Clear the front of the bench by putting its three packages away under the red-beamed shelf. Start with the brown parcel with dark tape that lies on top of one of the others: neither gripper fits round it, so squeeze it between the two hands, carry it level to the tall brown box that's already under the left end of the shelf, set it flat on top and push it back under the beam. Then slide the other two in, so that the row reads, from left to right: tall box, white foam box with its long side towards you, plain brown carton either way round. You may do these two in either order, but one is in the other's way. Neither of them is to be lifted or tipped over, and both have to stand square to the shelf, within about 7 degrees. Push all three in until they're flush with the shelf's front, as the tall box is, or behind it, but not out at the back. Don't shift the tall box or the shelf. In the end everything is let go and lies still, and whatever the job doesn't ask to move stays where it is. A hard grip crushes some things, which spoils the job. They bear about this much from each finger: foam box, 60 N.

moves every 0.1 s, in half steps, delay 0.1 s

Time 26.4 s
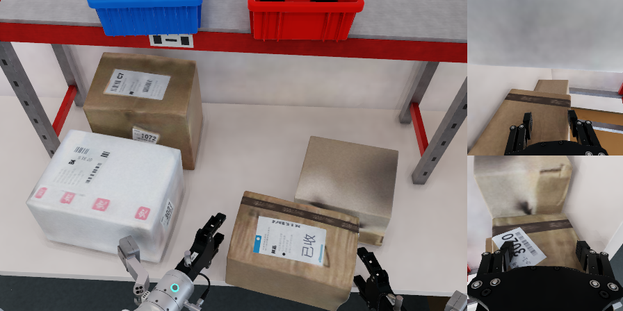C552 R561702338473531591494405531072e589658201 L492693353546525585507403525049e415669233

R515500472503508512500 L506524497e513504492
R511498473506510513500 L502522498
R509498475506508513500e478504468 L502518500
R507500477505508511500 L504518500
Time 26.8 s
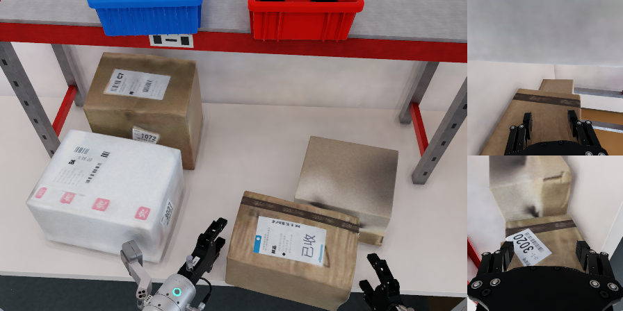C552 R563700334475525594503404526072e588658197 L493696353546526585508403525049e416669232

R508504485501506506500 L504512500
R505510491 L504506498
R506508497 L506500497
R506510497 L506500499
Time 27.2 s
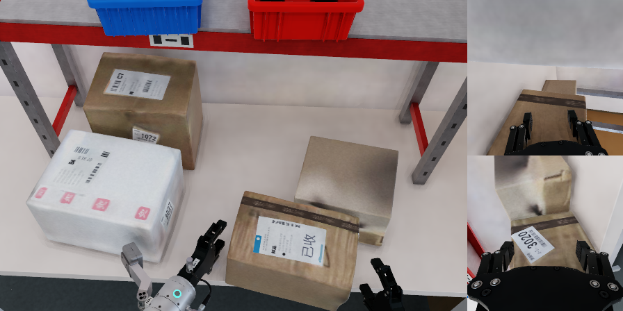C552 R563699332476521595508403524072e585658194 L493698353546526585508404525049e416669232

R506510497 L506500499
R506508497 L504500500
R504504498
hold
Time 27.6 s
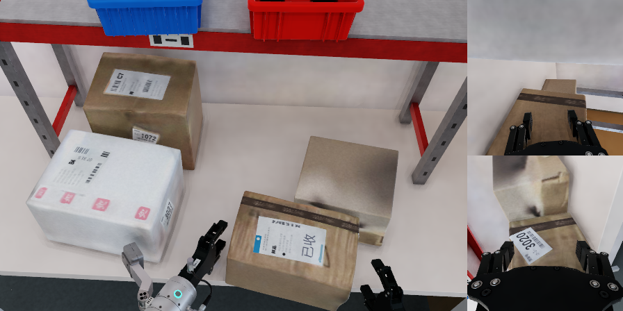C552 R563700332476522595508403525072e585658194 L493698353546526585508404525049e417669232

hold
hold
hold
R491500507500496500478 L502506496
R484502516500492500478 L501510494500500498500
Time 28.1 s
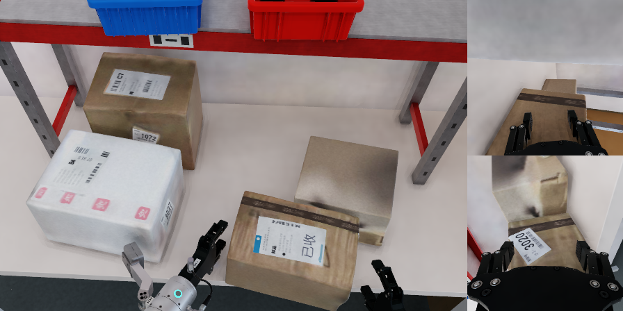C552 R563700332476523594508404525068e585658194 L493698353546526585508404525049e417669232

R476500521502490500486 L501512492
R477500523502490500500 L499516490500498496500
R474500517500492500500 L511510491
R473498511 L521508489
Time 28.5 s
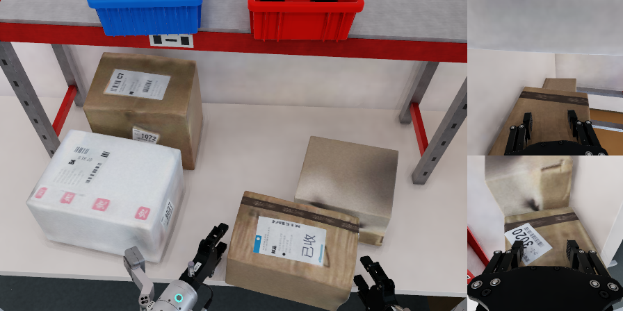C552 R559700336471522593506403525051e586660198 L494700352546525585506403525049e417670231

R470498506 L527502491
R470498506 L525502493
R474498503 L519500494
R476494499 L519494492
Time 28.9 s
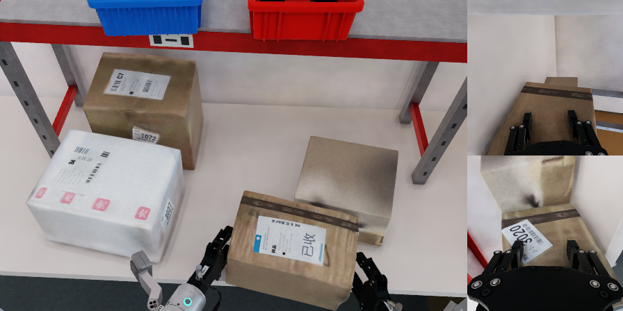C552 R557700337472523593505403525051e585661200 L497700351544525586506403525049e420670231

R475488497 L517488490
R475484495 L517484490
R477482495 L519478490
R481482496 L519474490
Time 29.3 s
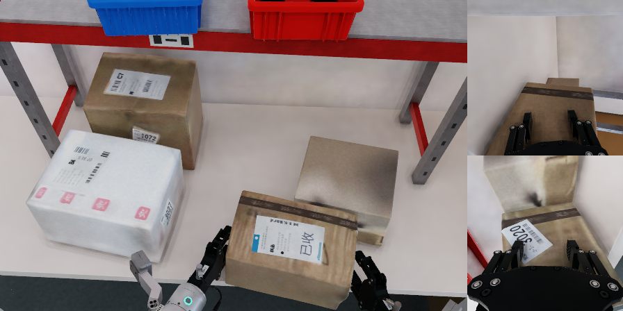C552 R557699337472523593505404526051e585661199 L496700351544526586506404526050e420670231

R481480496 L519472490502506498500
R482482498 L519476492502506498500
R480484500 L519480492503504496500
R480486500 L519484492503504496500
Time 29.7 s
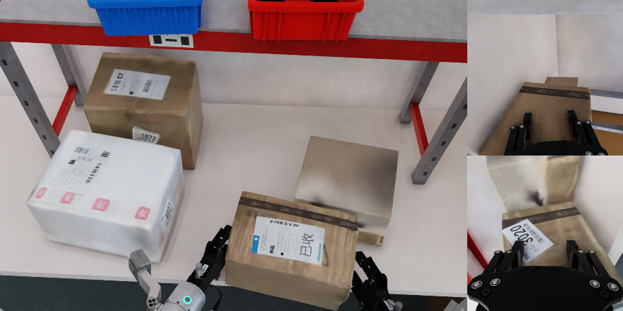C552 R557698337472524593505404527050e585660199 L496698350544527586507404527049e419670230

R480486500 L519486492
R482486500 L519486494
R482486500 L519486494
R480486500 L519486494
R480488500 L519486494
R482488500 L519486494
R474470501 L527468491
R468452502 L535450488
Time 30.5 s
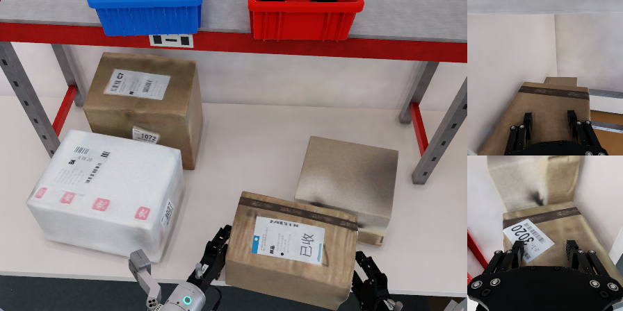C552 R556698337472525593505404527050e586660198 L496698350543528586507404527049e419670231

R470420502504496503500 L535416490503506496500
R474400499504494503500 L535396488503508496500
R471386497506492503500 L529380488505508495500
R471384495506492503500 L527380487505508495500
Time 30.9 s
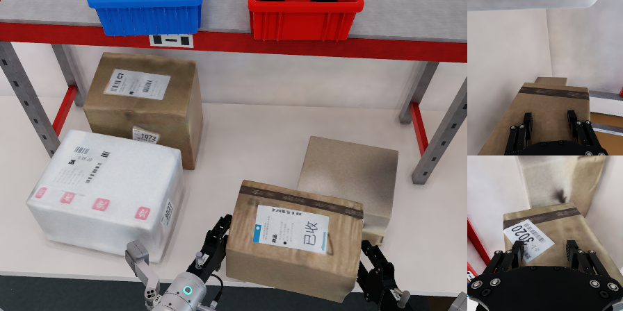C552 R557685337474526593506404528050e587658197 L497686350542528586507404528049e418670232

R464384502506492503500 L519380494505506495500
R459384509506492501500e492512519 L514382498505506495500
R439398528506490501500e479528545 L494396517505506495500
R425410543508490503500 L479410529505506495500e498494531
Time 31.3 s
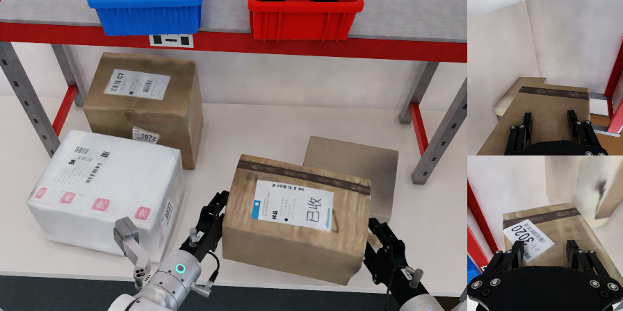C552 R554665340474526593505404528050e588659202 L494665353542528586506404528049e417669237

R415434547506490503500 L472432534505506495500e495494527
R417448544506490503500 L474446533503506496500
R424462535505488505500 L481460526504506498500
R424466535502488504500 L481464526504506498500
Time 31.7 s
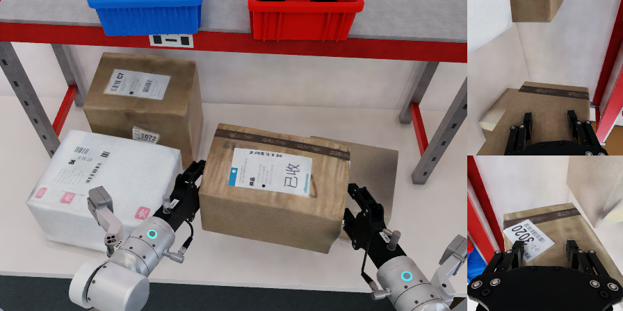C552 R544656350471524593505404526050e584664215 L484656362541527587506404527049e415667242

R422466540502488504500 L479464529502506496500
R422466536504488503500e465514563 L483464526504506498500
R424466535504490503500e463512561 L485464526504506498500
R418466538502488504500 L481464528502506498500
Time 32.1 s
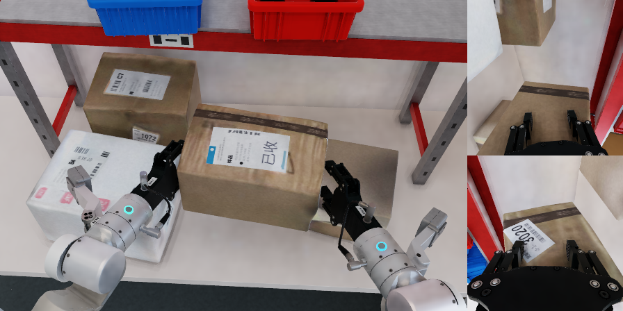C552 R537653357470524592505404526050e580665225 L476653368541527587505404527049e412666246

R419464534502488504500 L485464526504506498500
R419464534504488503500 L485464526503508496500
R416468538504488503500 L484466530503508496500
R417468532502488504500 L485466526504506498500
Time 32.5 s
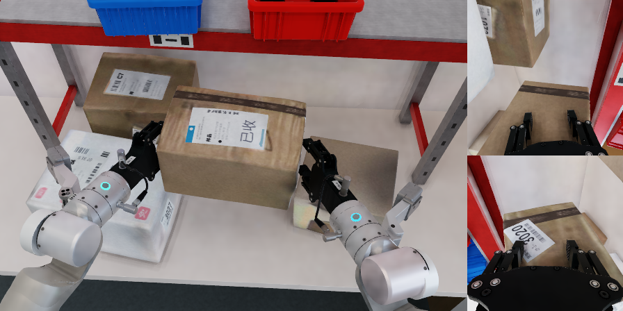C552 R526648367468524592504404526050e574665238 L465648377540527588505404527049e410663251

R417472530502488504500 L485470524504506498500
R412474535504488503500 L483472528502508496500
R413476531504488503500 L485476526502506496500
R411476529502486504500 L485476524504506498500
